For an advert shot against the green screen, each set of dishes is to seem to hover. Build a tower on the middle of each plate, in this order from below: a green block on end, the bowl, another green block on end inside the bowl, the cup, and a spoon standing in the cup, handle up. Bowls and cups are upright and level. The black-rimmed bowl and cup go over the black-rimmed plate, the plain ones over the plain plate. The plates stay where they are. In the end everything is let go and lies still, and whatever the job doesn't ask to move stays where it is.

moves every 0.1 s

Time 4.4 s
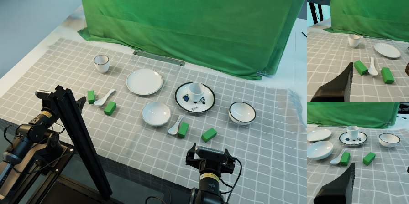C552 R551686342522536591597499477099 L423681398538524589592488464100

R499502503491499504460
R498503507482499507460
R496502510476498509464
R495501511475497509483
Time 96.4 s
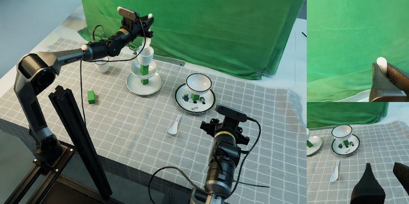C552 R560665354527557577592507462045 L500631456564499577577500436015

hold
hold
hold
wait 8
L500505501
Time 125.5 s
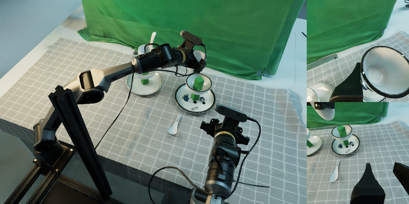C552 R560665354527557577592507462045 L548657424560556556567502426074

L527507504500499494490
L518514503500499497490
L509517502499499500490
L504515502
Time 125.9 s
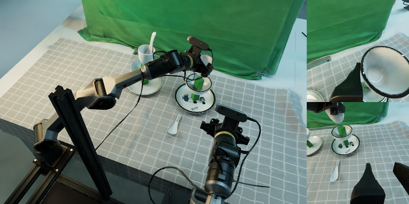C552 R560665354527557577592507462045 L554664424561556556567500426074

L500506501
L499498501
L499489502
L499483502502499497490
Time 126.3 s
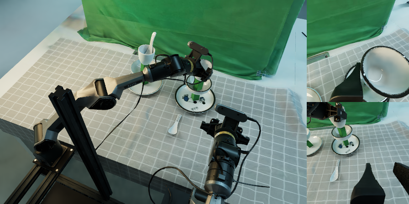C552 R560665354527557577592507462045 L555669424560558555568499427074

L498482502502499497490
L498484502
L497491502
L498493501
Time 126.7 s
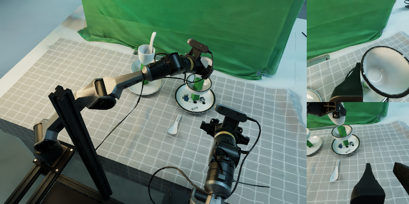C552 R560665354527557577592507462045 L555666425561556556568499427074

L498495501
L499497500
hold
hold
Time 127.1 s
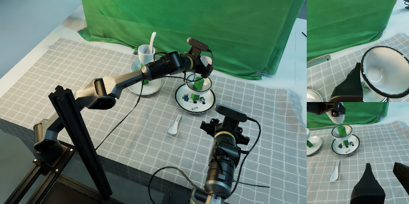C552 R560665354527557577592507462045 L554664425561556556568499427075

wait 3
L500505500500500501490
L501509500499500502490
L501514500
L501519500499500503490
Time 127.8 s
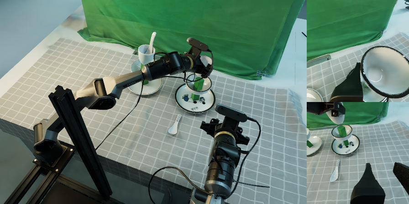C552 R560665354527557577592507462045 L554665425560556556569499427075

L501520499499501503490
L502513499
L503509500
L502504500
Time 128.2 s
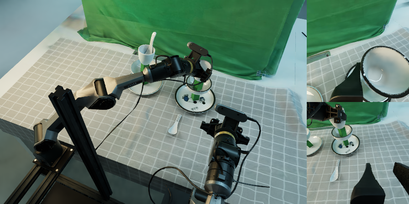C552 R560665354527557577592507462045 L554670424559559556569500427075

L502501500
hold
hold
hold
hold
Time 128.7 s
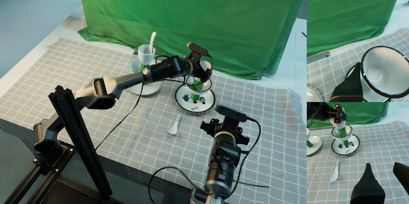C552 R560665354527557577592507462045 L554670424559558556568500427075

hold
hold
hold
hold
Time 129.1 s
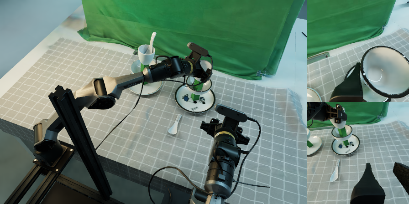C552 R560665354527557577592507462045 L554670424560558556568500427075

hold
L500501500500499500526
L500501500500499500526
L500500500500500500521
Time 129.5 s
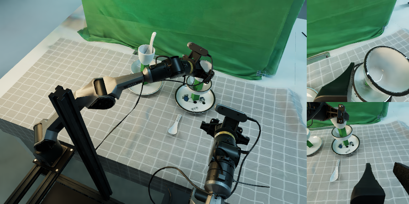C552 R560665354527557577592507462045 L554670425560557556568500427097

hold
hold
L500502499
L500502500
L497498497
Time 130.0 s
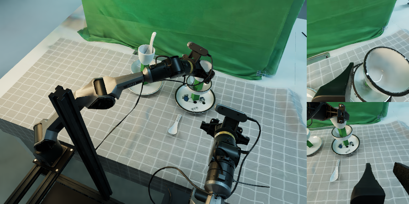C552 R560665354527557577592507462045 L554670425560557556568500427099

L494494494499500501500
L489485489
L485478484
L471474479498500503500
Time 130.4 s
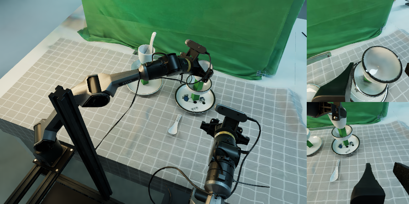C552 R560665354527557577592507462045 L552665422560558555568500426099

L459471478498500505500
R493508508495497503500 L442480482497501507500
R486515516490495507500 L432489487496502509500
R478526527483493510500 L427501492495502509500
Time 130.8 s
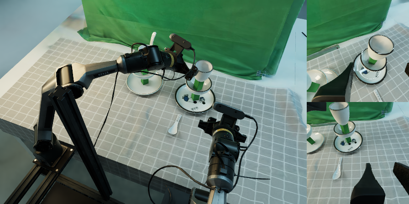C552 R558669357521563574593509465045 L532655414557563552566503425099

R472532534477493512500 L426508497495502509500
R468538540474494511500 L426512498495502507500
R465541542472496510500 L427512498496501505500
R464542543474498507500 L428511498497500502500
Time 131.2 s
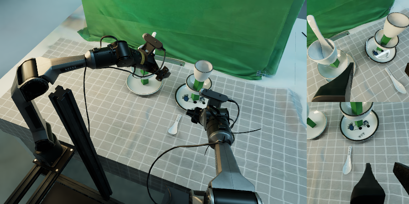C552 R547681371507584553594512469045 L506657414552570549565504424099

R464542543475500504500 L428511498497499501500
R466540541480502501500 L428510498498497499500
R469538539483503499500 L428510497498495498500
R474532531487504498500 L428510497500493496500
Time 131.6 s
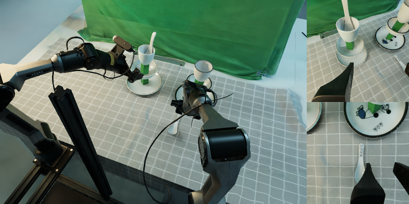C552 R536695386505594533594507466045 L480659414551570550568502427099

R479526525490504498500 L428510498501491496500
R484521520492504498500 L428509498503488495500
R486518517494503498500 L428509498504486494500
R492512510496502498500 L430509499506484493500
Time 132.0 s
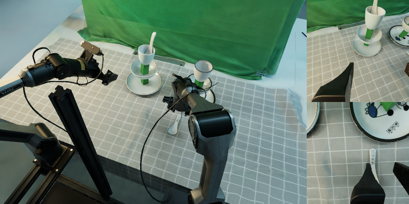C552 R530701393507596526592504462045 L454661413548564560578500438099

R497507503497501498500 L433508499507483493500
R500503500 L445507499507484495500
R500502499 L455506499506485496500
R500502498 L466505500505488497500
